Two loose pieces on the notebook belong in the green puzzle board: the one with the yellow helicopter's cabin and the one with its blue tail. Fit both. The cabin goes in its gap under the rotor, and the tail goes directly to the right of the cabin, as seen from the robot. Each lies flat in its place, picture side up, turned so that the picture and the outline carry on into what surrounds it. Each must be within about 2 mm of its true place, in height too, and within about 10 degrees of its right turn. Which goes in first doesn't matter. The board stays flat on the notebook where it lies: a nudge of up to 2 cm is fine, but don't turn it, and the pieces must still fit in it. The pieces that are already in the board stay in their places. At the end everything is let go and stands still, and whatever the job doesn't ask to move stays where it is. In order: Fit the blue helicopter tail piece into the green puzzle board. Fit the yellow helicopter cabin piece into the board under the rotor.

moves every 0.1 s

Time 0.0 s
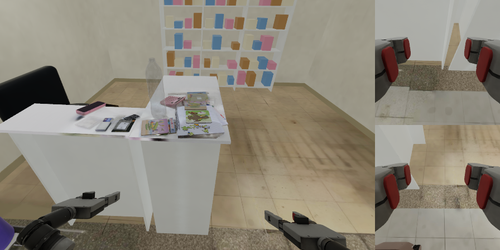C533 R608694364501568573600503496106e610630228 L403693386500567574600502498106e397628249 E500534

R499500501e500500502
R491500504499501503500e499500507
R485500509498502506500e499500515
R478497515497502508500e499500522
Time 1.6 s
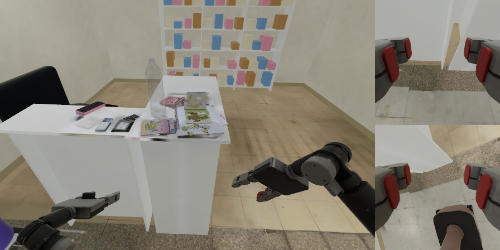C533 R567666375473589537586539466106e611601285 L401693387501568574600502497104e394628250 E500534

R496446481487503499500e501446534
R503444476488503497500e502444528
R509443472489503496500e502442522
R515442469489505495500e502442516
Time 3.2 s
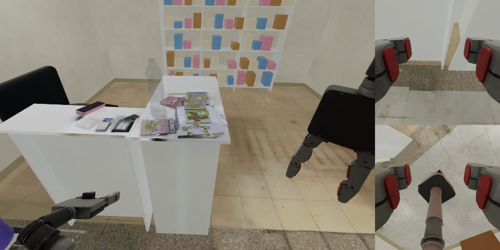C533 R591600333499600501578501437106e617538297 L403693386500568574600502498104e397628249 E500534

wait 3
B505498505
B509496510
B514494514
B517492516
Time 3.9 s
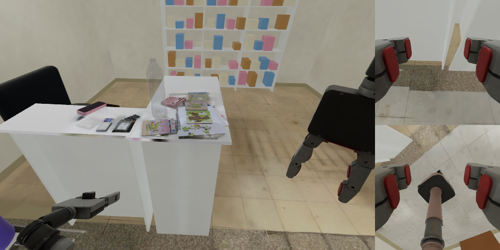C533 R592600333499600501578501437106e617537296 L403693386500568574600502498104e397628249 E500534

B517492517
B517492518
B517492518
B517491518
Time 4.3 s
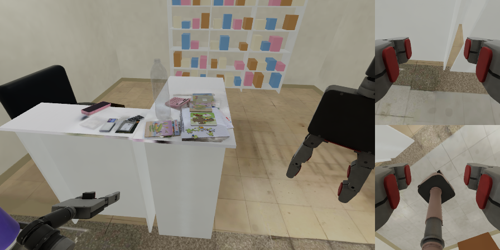C533 R589600332499600501577501437106e614537296 L401693387501568574600502497104e394627250 E500534

B518491518
B518491518
B518491518
B517491518
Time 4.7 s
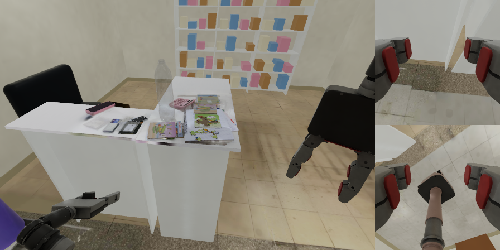C534 R590602331499600501577501437106e615539294 L401695385501568574600502497104e394629248 E500534

B517491518
B517492518
B517492518
B517492518
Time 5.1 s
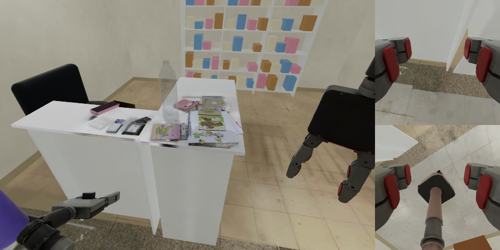C534 R588602333499600501577501437106e613539296 L400695387501568574600502497104e393630251 E500534

B517491518
B517491518
B517491518
B518491518
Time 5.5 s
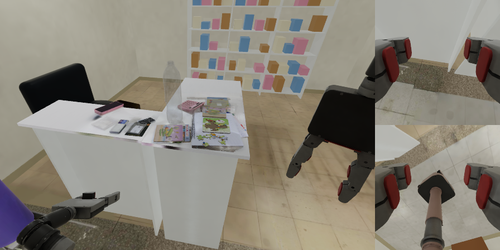C533 R586600333499600501577501436106e611537296 L397692388501568574600502496104e390627252 E500534

B518491518
B518491518
B517491518
B517492518
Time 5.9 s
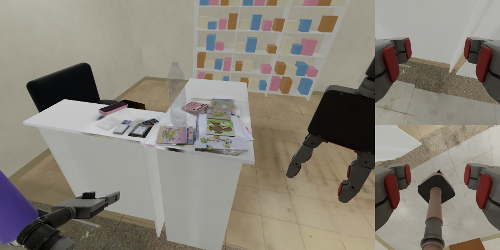C534 R591600334499600501578501437106e616537297 L402693386500568574600502498104e396627250 E500534

B517492518
B517492518
B517491518
B517491518
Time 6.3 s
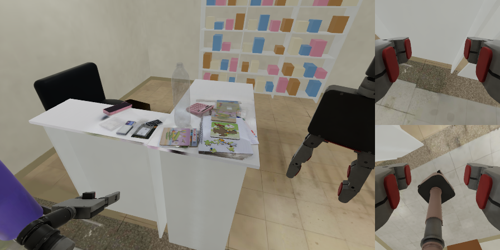C534 R590602327499600501577501436106e614539290 L401694383501568574600502496104e394629247 E500534

B517491518
B517491518
B517491518
B517491518
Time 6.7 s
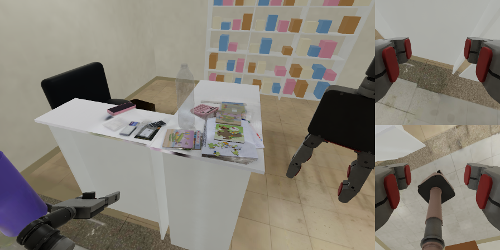C533 R588601331499600501577501436106e613538294 L400693387502568574600502496104e392628251 E500534

B517491518
B517492518
B517492518
B517492518
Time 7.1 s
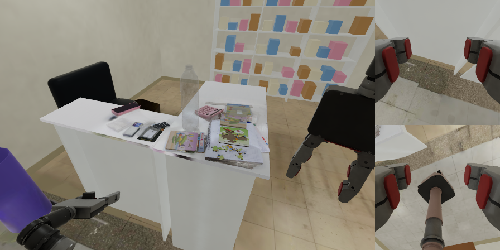C533 R592603333499600501578501437106e617540296 L403696386500568574600502498104e397630250 E500534

B517491518
B517491518
B517491518
B517491518
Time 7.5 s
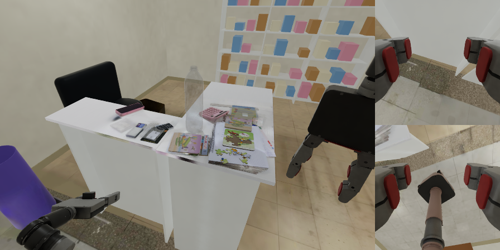C533 R589597330499600501577501436106e614534294 L400690385501568574600502497104e393624249 E500534

B517491518
B517491518
B517491518
B517491518
